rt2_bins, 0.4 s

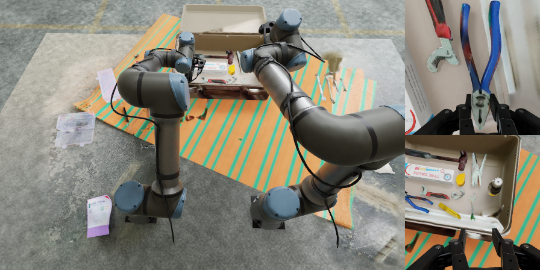R 633 -246 283, 37 6 -93, 17 -99 0, 45. L 723 118 33, 0 0 -100, -97 25 0, 33. Camera -173 -10 1034, 47 3 -88, 4 -100 -1

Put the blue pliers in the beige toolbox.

0 128 128 128 128 128 128 122 128 129 124 128 128 129 255
